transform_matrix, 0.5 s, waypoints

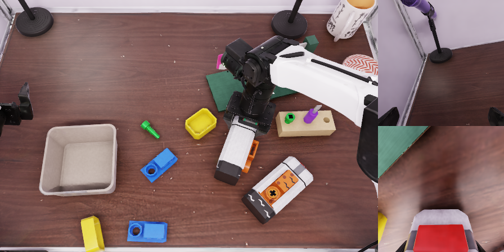R 317 -137 44, -16 6 -99, -37 -93 0, 60. L 376 425 141, 97 11 -22, 6 -97 -22, 94. Camera 3 0 723, 43 0 -90, 0 -100 0
right matrix: 0.916 -0.368 -0.158 0.317 -0.363 -0.930 0.062 -0.137 -0.170 0.000 -0.985 0.044; gripper: 0.060
left matrix: 0.243 0.062 0.968 0.376 -0.202 -0.973 0.113 0.425 0.949 -0.223 -0.224 0.141; gripper: 0.094

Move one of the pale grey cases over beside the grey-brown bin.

right matrix: 0.941 -0.304 -0.147 0.309 -0.299 -0.953 0.056 -0.140 -0.157 -0.009 -0.988 0.096; gripper: 0.019
left matrix: 0.408 -0.056 0.911 0.356 -0.146 -0.989 0.005 0.402 0.901 -0.135 -0.412 0.199
